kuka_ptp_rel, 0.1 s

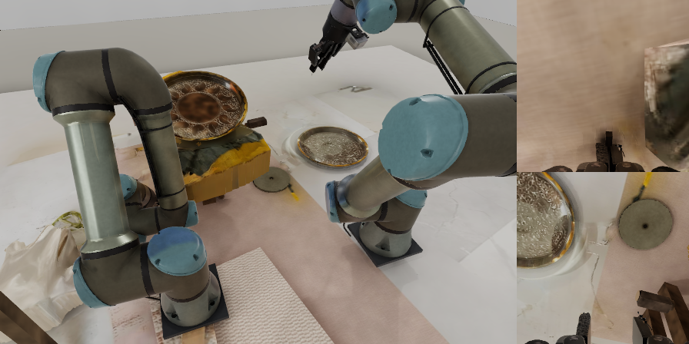R joints 73 -122 108 -98 -77 -34, 385 -212 471, 41 12 -90, -35 93 -4, 34. L joints 86 -53 153 -226 -97 10, 429 371 15, 57 -15 -81, 26 97 0, 4. Camera -428 258 810, 73 -25 -64, -32 -95 0

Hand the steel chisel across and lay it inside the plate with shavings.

R: PTP_REL {A1 1.34, A2 0.40, A3 -0.21, A4 -0.26, A5 -0.51, A6 0.38}
R: GRIP(34.8)
L: PTP_REL {A1 0.44, A2 -1.51, A3 0.29, A4 1.31, A5 -0.26, A6 0.36}
L: GRIP(0.4)
